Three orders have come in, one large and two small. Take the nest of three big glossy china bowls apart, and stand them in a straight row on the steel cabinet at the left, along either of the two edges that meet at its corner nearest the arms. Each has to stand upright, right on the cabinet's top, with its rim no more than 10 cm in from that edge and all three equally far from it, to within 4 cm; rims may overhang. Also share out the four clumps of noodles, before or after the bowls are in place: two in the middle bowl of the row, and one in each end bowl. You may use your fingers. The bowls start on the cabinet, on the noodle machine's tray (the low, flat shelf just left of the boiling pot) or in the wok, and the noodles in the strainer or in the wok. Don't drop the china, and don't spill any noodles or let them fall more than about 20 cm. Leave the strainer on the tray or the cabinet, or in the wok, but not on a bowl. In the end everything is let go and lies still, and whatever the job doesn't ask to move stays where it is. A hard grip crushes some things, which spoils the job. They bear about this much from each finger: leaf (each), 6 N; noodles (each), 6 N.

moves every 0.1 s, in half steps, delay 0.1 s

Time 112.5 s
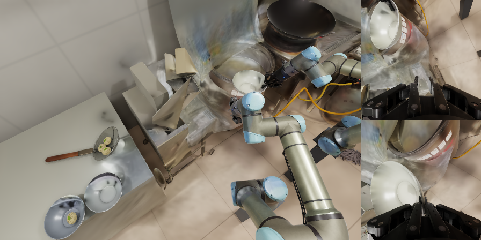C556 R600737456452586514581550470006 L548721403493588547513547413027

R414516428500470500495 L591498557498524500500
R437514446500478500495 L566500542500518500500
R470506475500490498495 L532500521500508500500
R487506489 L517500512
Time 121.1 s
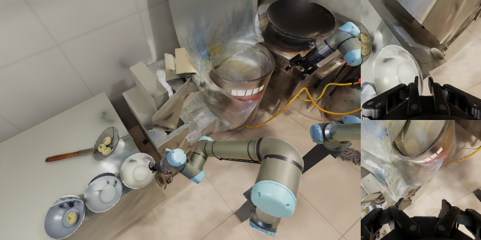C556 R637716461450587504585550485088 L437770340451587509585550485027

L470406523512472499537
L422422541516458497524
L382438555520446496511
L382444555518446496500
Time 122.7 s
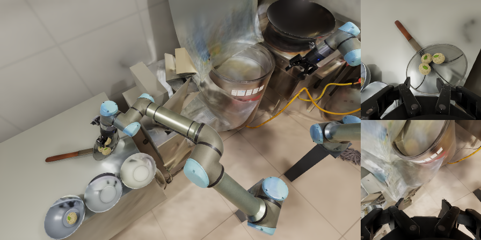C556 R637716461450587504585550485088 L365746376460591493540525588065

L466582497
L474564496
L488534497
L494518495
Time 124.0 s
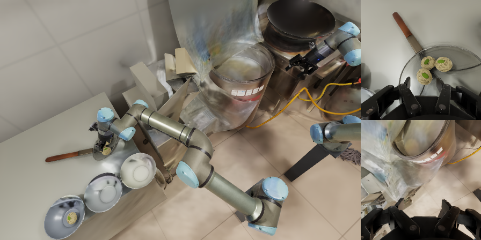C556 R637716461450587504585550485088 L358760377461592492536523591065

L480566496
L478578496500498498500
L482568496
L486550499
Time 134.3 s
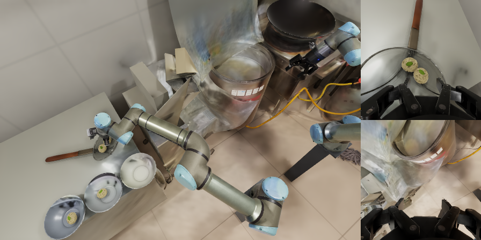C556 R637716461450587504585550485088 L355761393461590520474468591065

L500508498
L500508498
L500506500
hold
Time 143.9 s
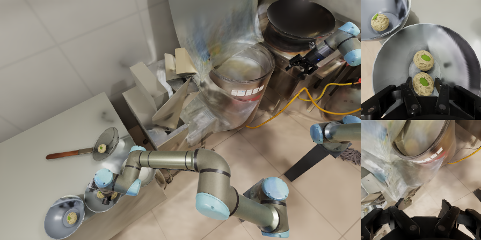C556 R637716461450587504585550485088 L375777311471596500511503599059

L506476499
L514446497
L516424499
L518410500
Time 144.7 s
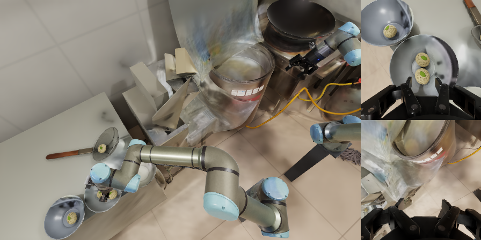C556 R637716461450587504585550485088 L379759311471596501511503599059

L502482500
L500492502
L500494502
L500496502
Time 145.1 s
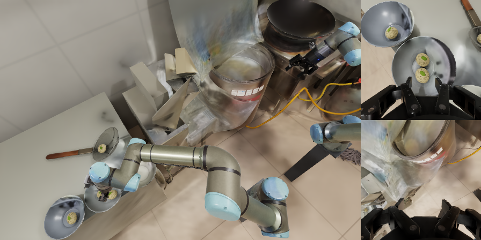C556 R637716461450587504585550485088 L380757311471596501511503599059

hold
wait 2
L490494517500500502508
L481488534500500504508
L459478573499500508507
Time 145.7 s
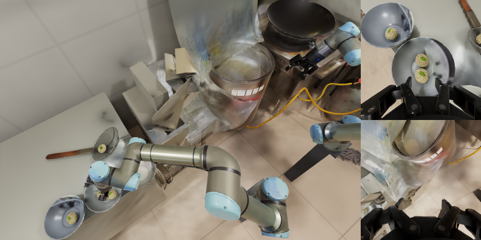C556 R637716461450587504585550485088 L379755312470595501511503599063

L447478598499500508500
L437474623499500512500
L436476629499498512500
L439486635499498512500
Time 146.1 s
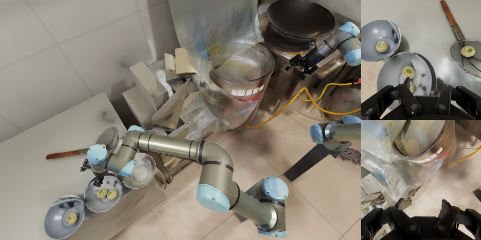C556 R637716461450587504585550485088 L368749333463593500511504599066

L443492639501498512500
L455508642501500512500
L463514645499500514500
L469526646499500512500
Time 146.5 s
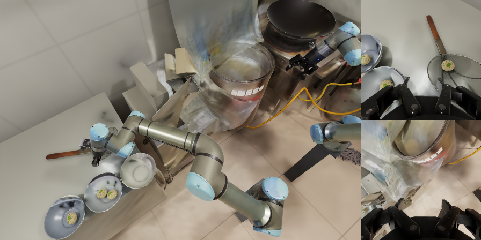C556 R637716461450587504585550485088 L360747355456590500509504599066

L471530646499498512500
L467554615501498510500
L462574587499500508500
L464580541
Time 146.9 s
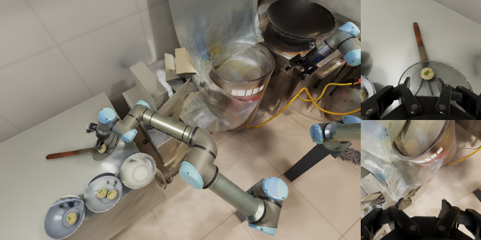C556 R637716461450587504585550485088 L354753379450586500508505600066

L470570519
L486542501
L492524497
L498508496
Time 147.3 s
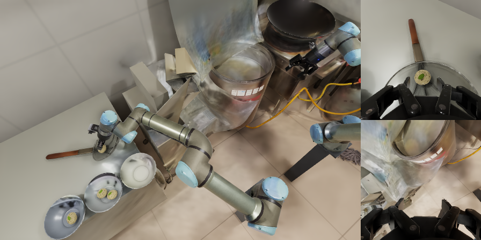C556 R637716461450587504585550485088 L350763383449586500509506599066

L498508496
L498508496
L498508498
L500506498
L500504498
hold
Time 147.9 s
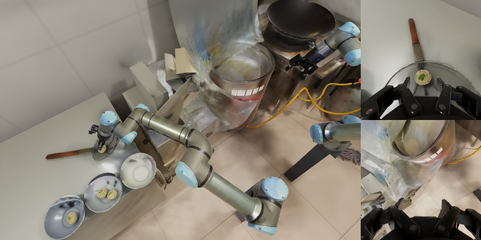C556 R637716461450587504585550485088 L350764383449586499509506599066

L498496500
L500496500
hold
hold
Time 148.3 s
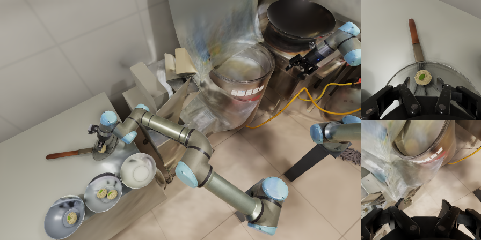C556 R637716461450587504585550485088 L350764382449586499509506599066

L500496502
L500496502
hold
hold
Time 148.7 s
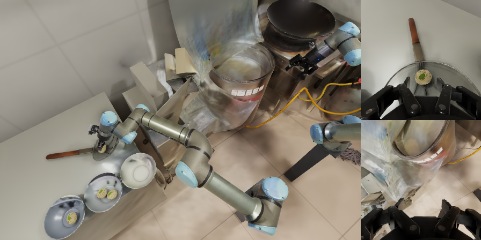C556 R637716461450587504585550485088 L350764382449586499509506599066

hold
L492518499
L482538500
L472566499
L468582497
L472572497
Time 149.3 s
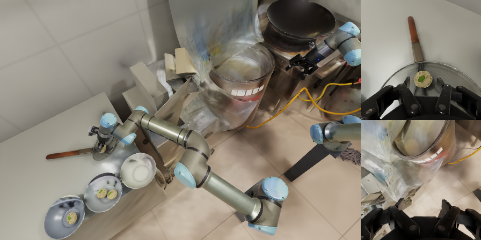C556 R637716461450587504585550485088 L347770383449586500509506599066

L478554498
L484540499
L488538497
L492528497
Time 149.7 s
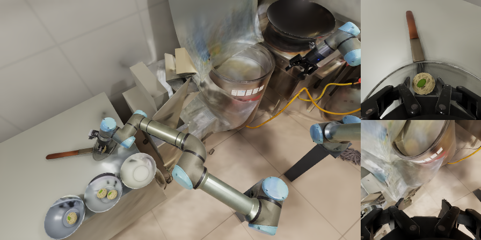C556 R637716461450587504585550485088 L343778383448586500509506599066

L496518498
L498510498
L500510498
L500510496
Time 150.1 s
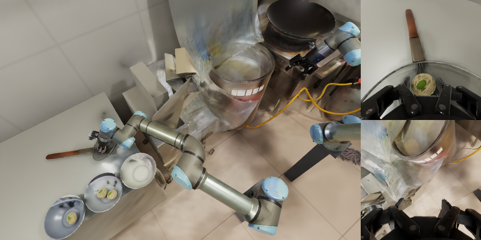C556 R637716461450587504585550485088 L342780383449586500509506599066

L500504498
L500504498
L500504500
hold
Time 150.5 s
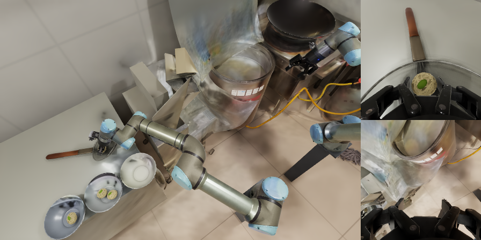C556 R637716461450587504585550485088 L342781382449586499509506599066

hold
L500504500
hold
hold
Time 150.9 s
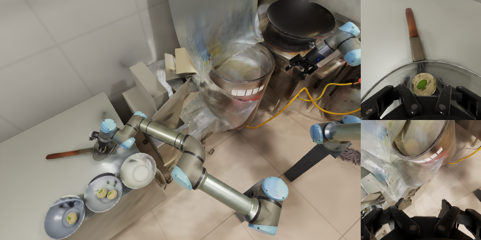C556 R637716461450587504585550485088 L342781382449586499509506599066

hold
hold
L500500500500500500488
L500500502500500500488
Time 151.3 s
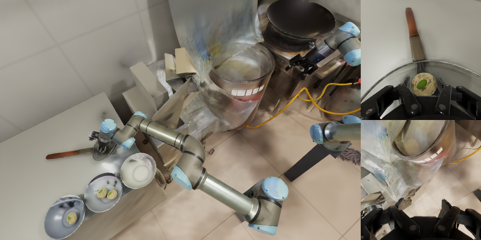C556 R637716461450587504585550485088 L342781382449586499509506599066

L500500502500500500489
hold
hold
hold
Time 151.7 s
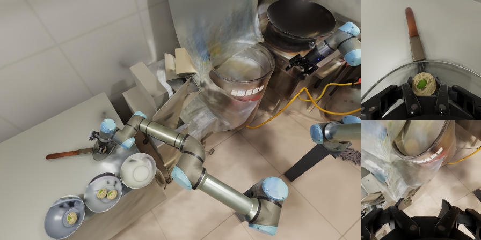C556 R637716461450587504585550485088 L342781382449586499509506599055

L506488501
L512476501
L522452500
L526432502
L530418503
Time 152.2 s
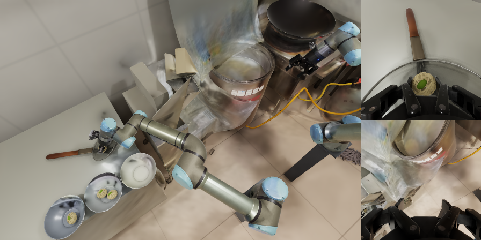C556 R637716461450587504585550485088 L345777382449586499509506599055

L532414503
L528428503
L522442502
L510468503
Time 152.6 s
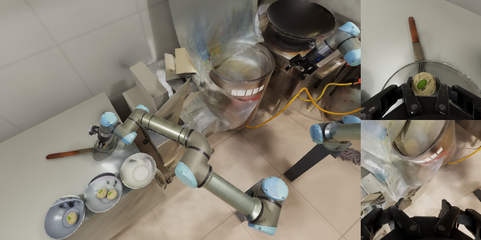C556 R637716461450587504585550485088 L350765382449586499509506599055

L504482500
L500492500
L500492500
L500492502
L500492502
L500492502
L500494500
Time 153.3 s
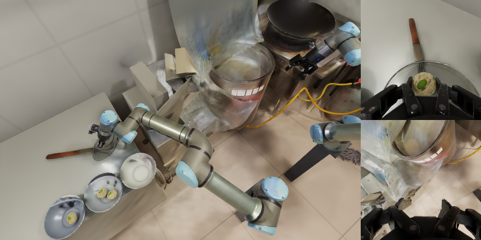C556 R637716461450587504585550485088 L351762382449586499509506599055

L500496500
hold
hold
hold
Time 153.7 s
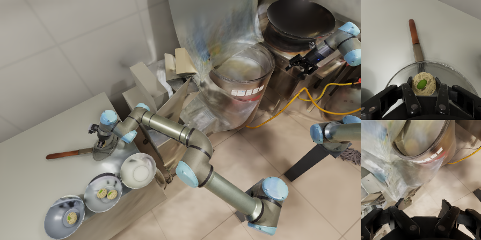C556 R637716461450587504585550485088 L351761383449586499509506599055

L507482495
L511464489
L524434478502502498500
L529418469
L550424454502504496500
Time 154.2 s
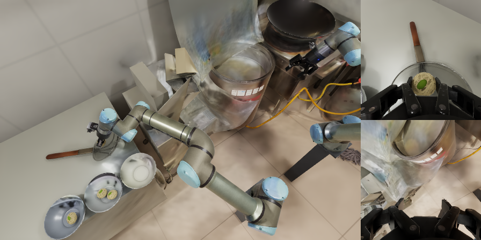C556 R637716461450587504585550485088 L353754381449586500509505599055

L563440448
L580470439502504496500
L582482437
L588502436502504496500
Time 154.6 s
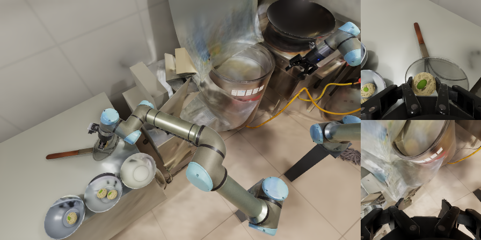C556 R637716461450587504585550485088 L365745372451587502512504599055

L590506438
L594514436502504496500
L598516437502504498500
L600522437502504496500
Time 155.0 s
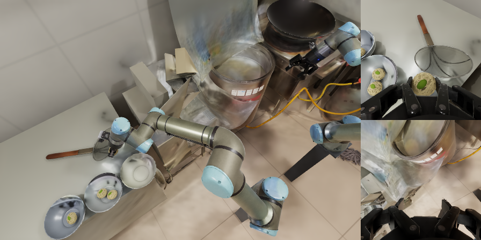C556 R637716461450587504585550485088 L381746361453588504514503599055

L602524439502504498500
L600528439502504496500
L600528439
L583546447502504498500
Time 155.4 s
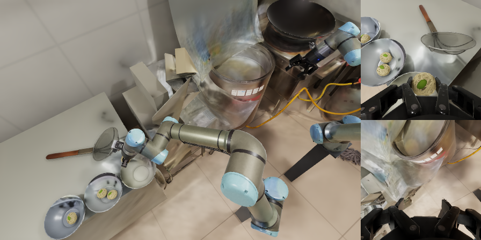C556 R637716461450587504585550485088 L400751350454589507517501599055

L570562456
L537582473
L515586485
L494590497
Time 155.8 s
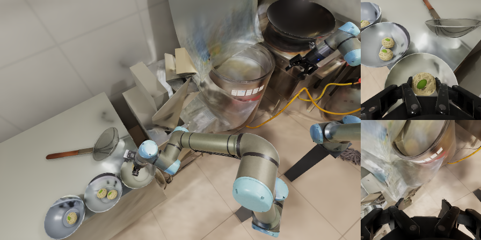C556 R637716461450587504585550485088 L411762343455589508518500598055

L494592499
L494576499
L498560498
L500534496
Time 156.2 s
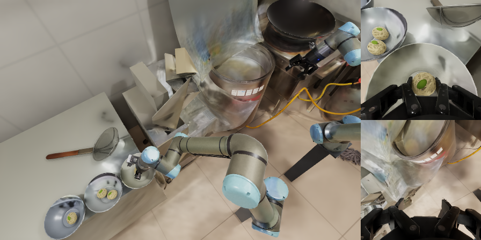C556 R637716461450587504585550485088 L410776343455589508518500598055

L500518498
L500506498500500498509
L500504498500500498509
L500504498500500498509
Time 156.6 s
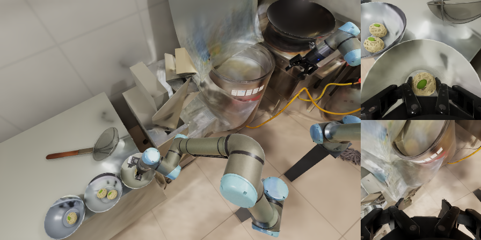C556 R637716461450587504585550485088 L410778343455589508518500598059

L500504498
L502490498
L506476499
L512446497
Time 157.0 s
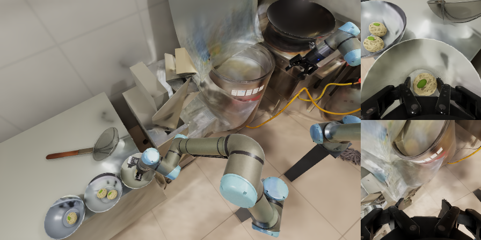C556 R637716461450587504585550485088 L410778343456589508518500598064

L516426497
L518412498
L518414500
L514430499
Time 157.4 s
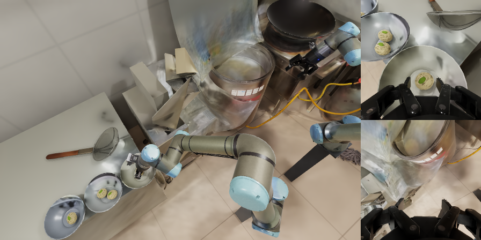C556 R637716461450587504585550485088 L413766342456589508518500598064

L510446499
L506472501
L502486502
hold
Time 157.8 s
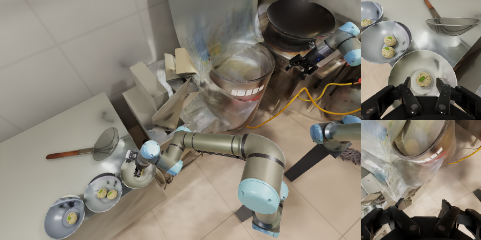C556 R637716461450587504585550485088 L414758342456589508518500598064

hold
hold
L516486497500500500524
L533476493500500500524
L564454484500500500523
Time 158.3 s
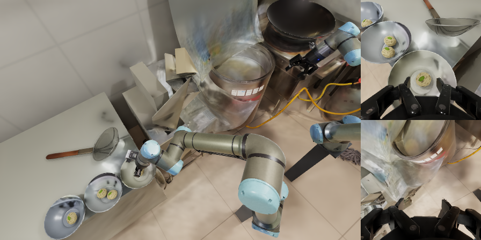C556 R637716461450587504585550485088 L416757342456589508518500598072

L582442479500500500509
L601428475
L605426475
L603426475
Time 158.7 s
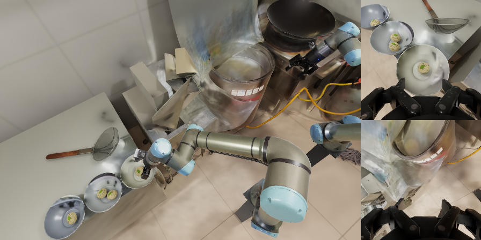C556 R637716461450587504585550485088 L430746338456589508518500598088

L599430477
L578446481
L560460485
L529480493
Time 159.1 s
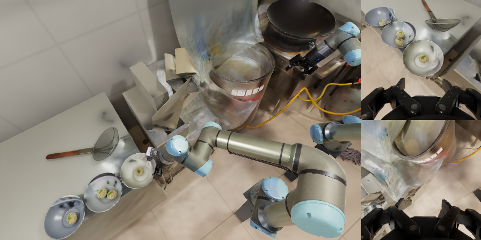C556 R637716461450587504585550485088 L446735334455589508518500598088

L514492497
hold
hold
hold
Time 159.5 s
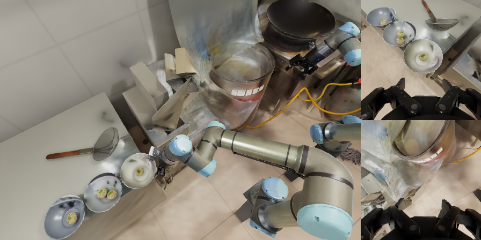C556 R637716461450587504585550485088 L449733333455589508518500598088

hold
hold
hold
hold
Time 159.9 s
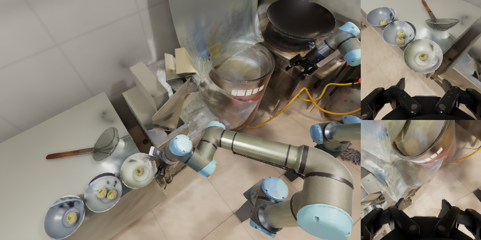C556 R637716461450587504585550485088 L449733333455589508518500598088

hold
hold
hold
hold
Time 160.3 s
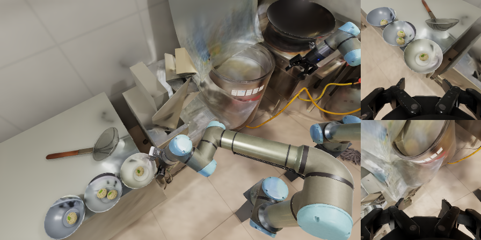C556 R637716461450587504585550485088 L449733333455589508518500598088

hold
hold
hold
